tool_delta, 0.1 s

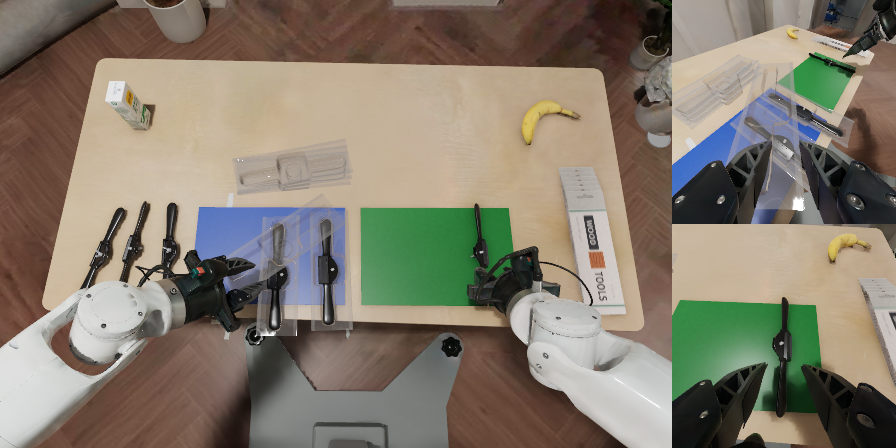R 282 784 143, -1 84 54, 100 0 2, 42. L -156 736 130, 61 70 37, 58 -7 -81, 31. Camera 854, -1 96 29, 100 1 0

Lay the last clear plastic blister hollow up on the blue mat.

R500500500500500500501 L490507495513501488498
